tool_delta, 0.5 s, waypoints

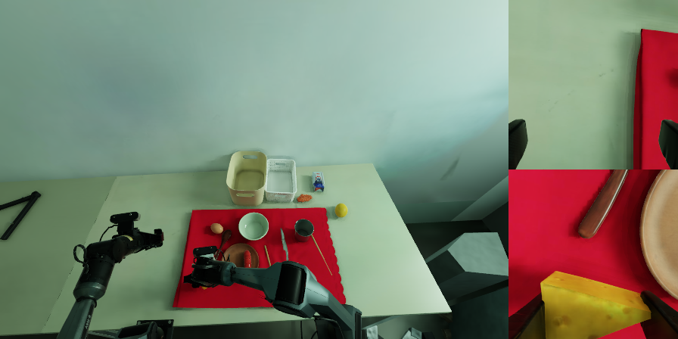R -186 860 243, -11 98 17, 99 8 13, 65. L -392 703 329, -8 83 55, 99 0 14, 100. Camera 920, -3 75 66, 100 3 0

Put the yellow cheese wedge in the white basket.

R501497490501500500494 L500500500500500500500
